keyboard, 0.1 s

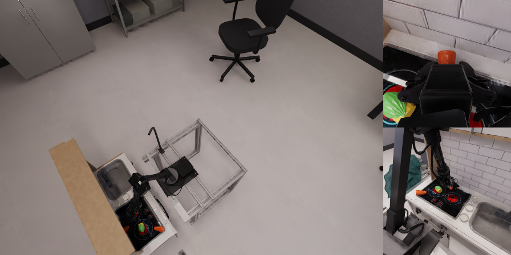R -378 1330 86, -37 73 -57, -84 1 55, 45. Camera 1350, 0 87 49, 100 0 0

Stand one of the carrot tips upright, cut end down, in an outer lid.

> x45
